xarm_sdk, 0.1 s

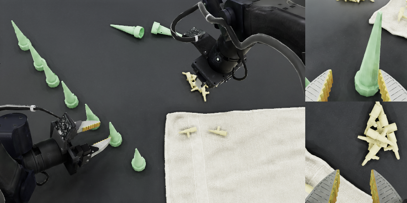R 378 -120 85, 9 20 -98, 63 -77 -10, 27. L 278 117 46, 48 -80 -35, -85 -52 3, 41. Camera -15 1 716, 48 0 -88, -4 -100 -2
right.set_servo_cartesian([377.7, -119.6, 84.9, -174.1, -11.4, 38.5])
right.set_gripper_position(256)
left.set_servo_cartesian([277.7, 116.9, 45.9, 175.9, -69.6, -54.5])
left.set_gripper_position(399)

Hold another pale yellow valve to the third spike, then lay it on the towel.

right.set_servo_cartesian([399.1, -112.2, 69.6, -176.2, -6.6, 27.1])
right.set_gripper_position(261)
left.set_servo_cartesian([269.0, 139.2, 62.2, 178.3, -72.6, -57.6])
left.set_gripper_position(407)
